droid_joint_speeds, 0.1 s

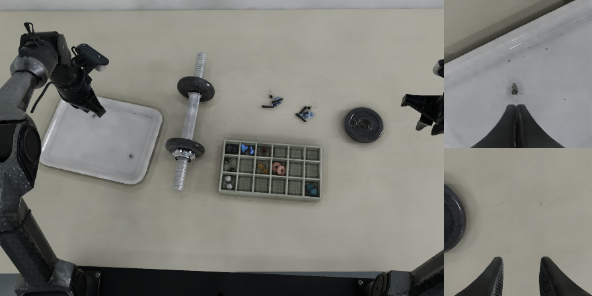R joints -20 108 -78 2 62 -2, 347 -423 107, 3 -1 -100, -33 -94 0, 26. L joints 4 120 -87 0 61 45, 405 338 60, -1 0 -100, -63 -78 0, 0. Camera 0 2 855, 36 2 -93, 3 -100 -1

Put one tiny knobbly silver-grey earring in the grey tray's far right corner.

[0.00, 0.00, 0.00, 0.00, 0.00, 0.00, 0.75, 0.00, 0.05, 0.01, 0.00, -0.04, 0.00, 1.00]
